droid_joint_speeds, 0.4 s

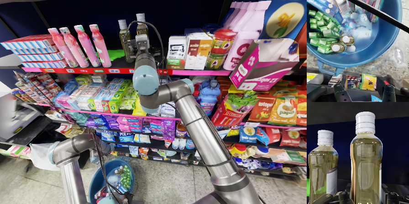R joints 120 -74 53 -159 -107 -180, 616 124 1611, 98 22 0, 22 -98 0, 52. L joints 127 -25 102 -167 -90 31, 377 737 493, 0 0 -100, -10 100 0, 56. Camera 80 -16 1773, 69 16 -70, 15 -99 -8

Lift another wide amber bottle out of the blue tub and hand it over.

[0.00, 0.00, 0.00, 0.00, 0.00, 0.00, 0.86, -0.01, 0.66, -0.17, -0.49, 0.00, -0.01, 0.36]
